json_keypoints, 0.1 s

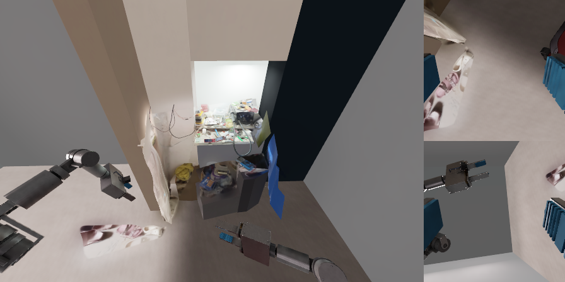R 294 -34 184, 41 89 -21, -8 -19 -98, 74. L 493 413 127, 17 -25 -95, -83 -56 0, 74. Base. Camera 56 1 757, 81 0 -58, 0 -100 0
{"right": {"points": [244.6, -141.0, 208.7, 297.5, -25.4, 229.6, 289.6, -43.4, 137.7]}, "left": {"points": [472.7, 443.0, 240.8, 454.3, 386.3, 126.5, 532.3, 438.9, 126.5]}, "base": [0.0, 0.0, 0.000]}

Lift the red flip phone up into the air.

{"right": {"points": [244.6, -141.0, 208.7, 297.4, -25.3, 229.6, 289.6, -43.3, 137.7]}, "left": {"points": [472.7, 442.8, 240.9, 454.1, 386.2, 126.6, 532.1, 438.8, 126.6]}, "base": [10.0, -0.7, -0.010]}
